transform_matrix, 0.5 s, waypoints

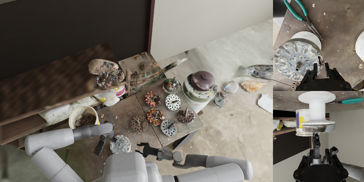R 227 -44 163, 33 91 -24, -94 34 0, 32. L 302 125 137, 0 0 -100, 57 82 0, 20. Camera 19 -29 1276, 50 -3 -87, -9 -100 -1
right matrix: -0.081 -0.939 0.334 0.227 -0.221 0.344 0.913 -0.044 -0.972 0.000 -0.236 0.163; gripper: 0.032
left matrix: -0.819 0.573 -0.001 0.302 0.573 0.819 -0.001 0.125 0.001 -0.001 -1.000 0.137; gripper: 0.020

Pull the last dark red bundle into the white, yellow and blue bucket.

right matrix: -0.081 -0.939 0.334 0.227 -0.221 0.343 0.913 -0.044 -0.972 0.000 -0.235 0.164
left matrix: -0.810 0.587 0.002 0.302 0.587 0.810 -0.001 0.124 -0.003 0.000 -1.000 0.131; gripper: 0.021
